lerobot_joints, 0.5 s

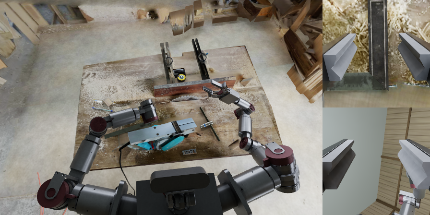R joints 132 -76 -45 -35 104 105 -2, 497 -251 356, 18 81 55, 6 55 -83, 51. L joints -3 95 16 -50 -83 74 -88, 534 115 52, 35 8 -93, 21 -98 0, 50. Camera -88 44 1210, 49 -3 -87, -10 -99 -2
{"right_j1.pos": 132.3, "right_j2.pos": -76.3, "right_j3.pos": -44.5, "right_j4.pos": -34.6, "right_j5.pos": 104.0, "right_j6.pos": 105.3, "right_j7.pos": -2.4, "right_grip.pos": 62, "left_j1.pos": -3.1, "left_j2.pos": 95.2, "left_j3.pos": 16.1, "left_j4.pos": -50.4, "left_j5.pos": -82.7, "left_j6.pos": 73.5, "left_j7.pos": -87.9, "left_grip.pos": 61}

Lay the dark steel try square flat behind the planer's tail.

{"right_j1.pos": 132.3, "right_j2.pos": -76.3, "right_j3.pos": -44.5, "right_j4.pos": -34.6, "right_j5.pos": 104.0, "right_j6.pos": 105.3, "right_j7.pos": -2.4, "right_grip.pos": 62, "left_j1.pos": -13.0, "left_j2.pos": 78.0, "left_j3.pos": 9.0, "left_j4.pos": -72.7, "left_j5.pos": -84.8, "left_j6.pos": 84.0, "left_j7.pos": -90.8, "left_grip.pos": 61}
